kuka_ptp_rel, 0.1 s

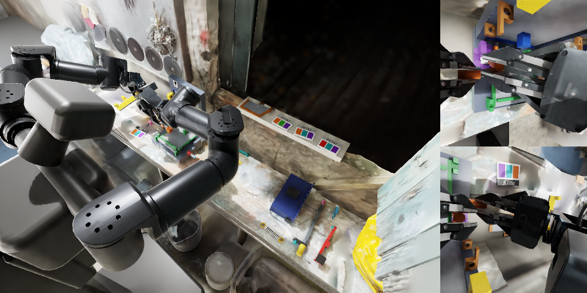R joints -85 -8 97 -93 -63 42 0, 435 210 102, 26 64 -72, 94 -1 33, 16. L joints -81 72 -101 -101 39 10 -56, 422 250 66, -1 -62 -78, -100 1 0, 16. Camera 12 -461 824, 48 41 -77, 65 -76 0

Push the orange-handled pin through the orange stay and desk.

R: GRIP(0.0)
L: PTP_REL {A1 -0.01, A2 -0.08, A3 0.01, A4 -0.04, A5 0.04, A6 0.11, A7 0.07}
L: GRIP(0.0)
